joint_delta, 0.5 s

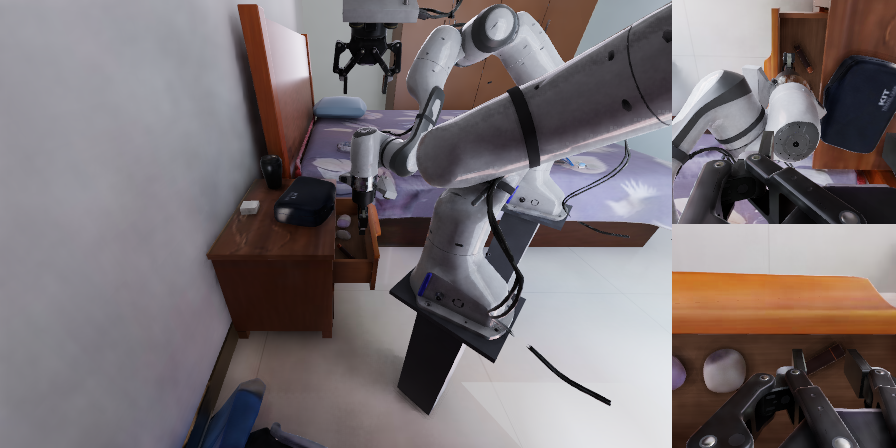R joints 30 46 23 -110 -31 149 28, 349 181 -50, -3 0 -100, -70 71 2, 40. L joints -17 -52 9 -147 2 104 33, 312 254 401, 12 -12 -99, 71 71 0, 89. Camera -135 791 484, 59 -58 -55, -70 -71 0

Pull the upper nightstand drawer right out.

R520441460357447601573501 L499501501502499498501500
